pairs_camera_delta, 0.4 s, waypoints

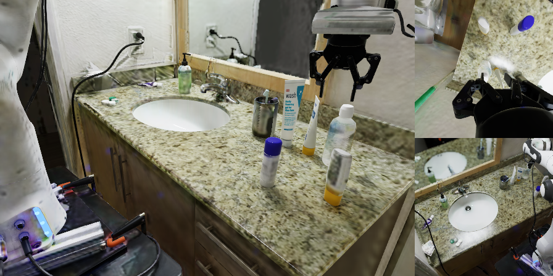R 298 -99 652, 4 88 47, -90 -17 40, 61. Camera 377, 2 -90 -43

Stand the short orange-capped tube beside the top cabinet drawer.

position x=-39 y=+98 z=-117 rotation rx=+5.3 ry=+31.0 rz=+11.1 grip=+14
